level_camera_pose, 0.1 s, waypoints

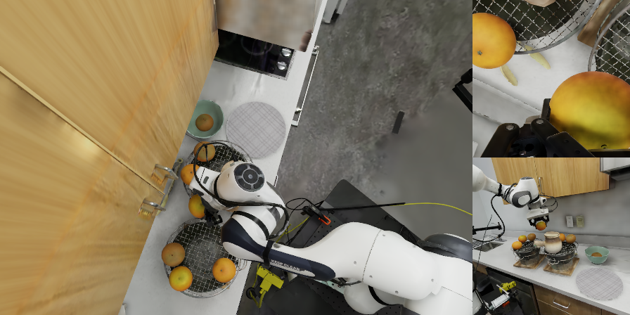R -112 1015 129, -40 91 -7, 32 7 -94, 73. Camera 1510, 0 96 27, 100 0 0
R472754282460591493532507406073

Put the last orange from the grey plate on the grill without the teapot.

R465764270463593492535506407032
